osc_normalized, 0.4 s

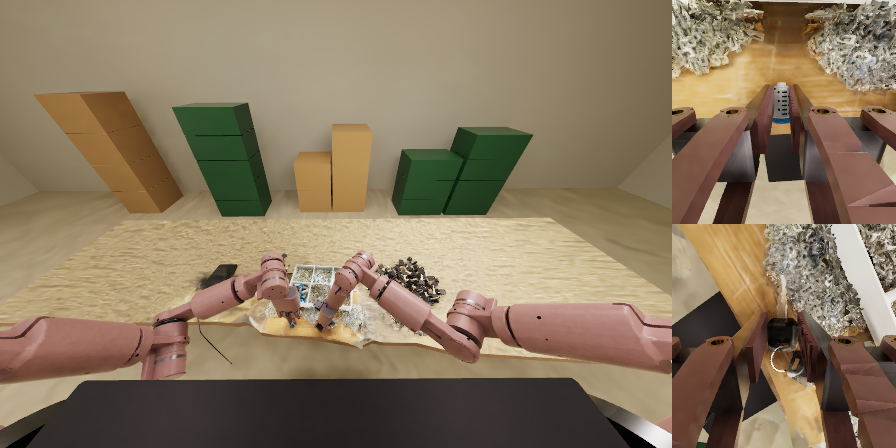R 372 42 33, 13 21 -97, 84 -54 -1, 23. L 387 155 27, 2 -2 -100, -6 -100 2, 12. Base. Camera 56 -5 734, 79 0 -61, 0 -100 0

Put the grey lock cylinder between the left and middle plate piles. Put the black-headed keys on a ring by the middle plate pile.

[0.001, 0.010, -0.066, 0.007, -0.004, 0.000, 0.75, -0.014, 0.035, 0.107, 0.024, 0.003, -0.014, 0.36, 0.000, 0.000, 0.000]
